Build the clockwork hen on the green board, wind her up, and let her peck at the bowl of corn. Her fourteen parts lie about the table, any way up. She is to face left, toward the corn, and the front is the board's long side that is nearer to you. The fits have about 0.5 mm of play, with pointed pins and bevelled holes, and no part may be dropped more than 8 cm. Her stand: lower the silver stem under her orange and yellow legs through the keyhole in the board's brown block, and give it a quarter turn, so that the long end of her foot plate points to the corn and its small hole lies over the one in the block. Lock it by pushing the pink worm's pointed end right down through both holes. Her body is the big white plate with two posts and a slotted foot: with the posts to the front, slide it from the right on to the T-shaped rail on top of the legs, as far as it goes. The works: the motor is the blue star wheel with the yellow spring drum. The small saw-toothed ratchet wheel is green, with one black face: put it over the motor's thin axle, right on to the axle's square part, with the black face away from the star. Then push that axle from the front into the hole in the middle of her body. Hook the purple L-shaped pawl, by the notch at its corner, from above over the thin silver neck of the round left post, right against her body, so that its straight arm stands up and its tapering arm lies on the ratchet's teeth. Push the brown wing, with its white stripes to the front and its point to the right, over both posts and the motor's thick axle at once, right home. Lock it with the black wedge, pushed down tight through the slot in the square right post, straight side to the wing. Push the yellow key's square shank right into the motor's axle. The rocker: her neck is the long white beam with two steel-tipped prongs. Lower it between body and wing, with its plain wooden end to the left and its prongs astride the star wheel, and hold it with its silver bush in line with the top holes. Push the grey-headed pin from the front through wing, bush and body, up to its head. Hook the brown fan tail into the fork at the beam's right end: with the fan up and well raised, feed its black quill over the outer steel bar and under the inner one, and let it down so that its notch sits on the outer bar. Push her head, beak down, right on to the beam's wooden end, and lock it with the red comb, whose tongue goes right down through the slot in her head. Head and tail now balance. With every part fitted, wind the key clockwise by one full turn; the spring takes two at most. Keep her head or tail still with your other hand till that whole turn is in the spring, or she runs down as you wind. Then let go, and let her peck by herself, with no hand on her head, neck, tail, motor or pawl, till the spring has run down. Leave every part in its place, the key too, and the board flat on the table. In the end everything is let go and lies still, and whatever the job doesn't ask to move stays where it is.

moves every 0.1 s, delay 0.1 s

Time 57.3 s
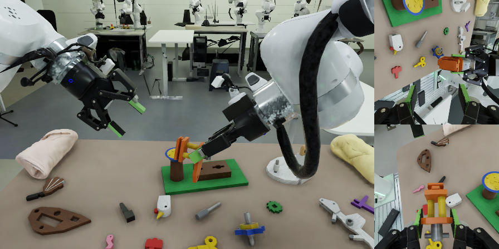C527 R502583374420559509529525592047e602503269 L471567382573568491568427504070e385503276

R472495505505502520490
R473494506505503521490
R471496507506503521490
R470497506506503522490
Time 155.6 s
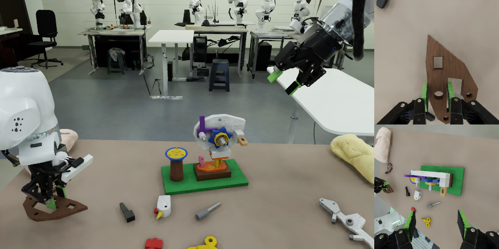C527 R560559419441580512579555527071e604505291 L416623378500600500464500407031e395502274

R484494482496506500460 L520486500496492495490
R470492467494510500460 L540473501492486490490
R463492458492514500461 L551466502489481488490
R457496452491517500471 L559464503486479486490
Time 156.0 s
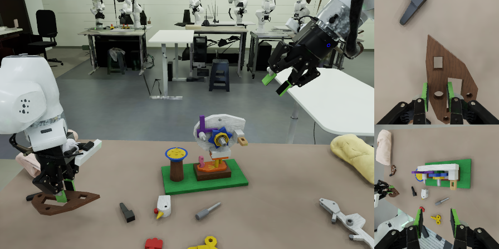C527 R552556410442580512581557514043e603504283 L427615378511599494480496402031e395502275

R456498451491518501481 L559466503485478487490
R457504452491517501491 L561469502483478487490
R457507453491517501500 L563470502482479488490
R457511453492517501500 L564473503479479489490
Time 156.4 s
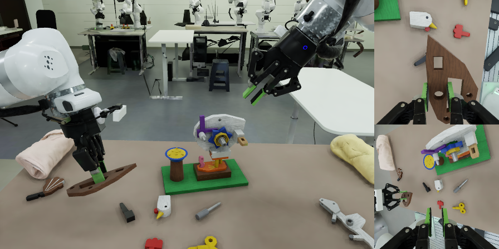C527 R533556389445582515580557484019e601504264 L452601378534592479510474404031e398502283

R457514453492517502500 L565476504478479490490
R461519458493516502500 L566479504476480490490
R464520464493514502500 L567481503475480490490
R475520482496508501500 L565485503474482492490
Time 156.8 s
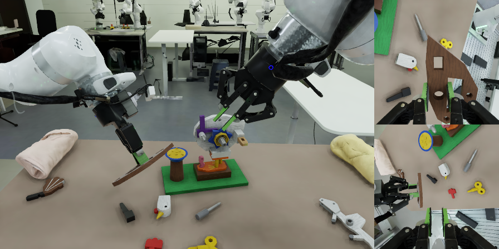C527 R515562370447583519572556459019e599507250 L479591379555575464531442425031e404503295

R484518498 L562488504475484493490
R494510506 L547492503481489494490
R496503503 L532496503487493496490
R498496499 L513497501493497498490
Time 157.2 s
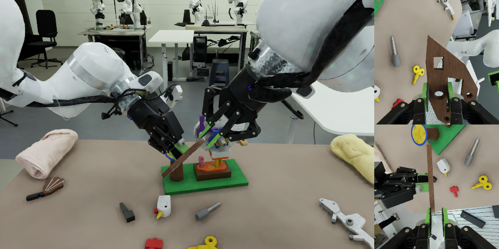C527 R510569368448583519570555454019e598507249 L501588379569557456538419455031e411506306

R499497499 L506497501
hold
hold
hold
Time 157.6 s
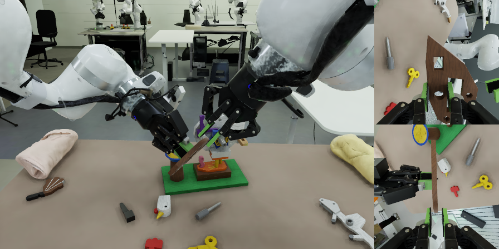C527 R510568368448583519570555455019e598507249 L503587379570555455537417458031e412507308

hold
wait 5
R495507501
R490514503
R487519505501500499500
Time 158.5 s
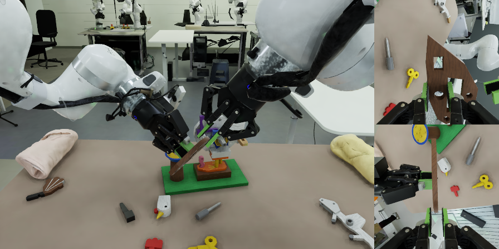C527 R509570368447583519570555455019e598507250 L503587379571554455537417459031e412507308

R488517505
R491513503
R493512503
R493512503
